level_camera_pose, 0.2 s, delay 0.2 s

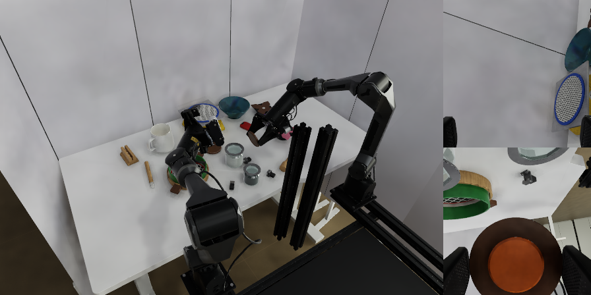R 119 687 841, -67 57 -48, 49 -15 -86, 61. L -60 567 781, 19 9 98, 33 93 -15, 82. Camera 848, 0 66 75, 100 0 0
R530672460433557452549485414061 L485642445519509598533593485082

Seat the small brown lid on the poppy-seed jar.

R525664454418538457531466411055 L500652447550517585521593470082
